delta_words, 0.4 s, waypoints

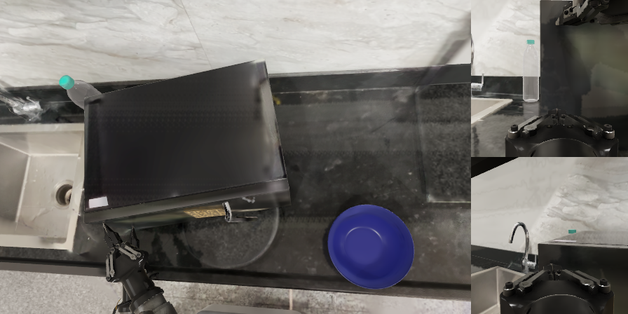R -408 674 53, -59 0 81, 81 1 59, 0. L -412 810 52, -10 2 100, 100 -1 10, 0. Camera 885, -17 95 27, 98 17 0

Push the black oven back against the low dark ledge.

R right 2 up 1 away 5 cw 2 L left 5 up 5 away 6 tipaway 1
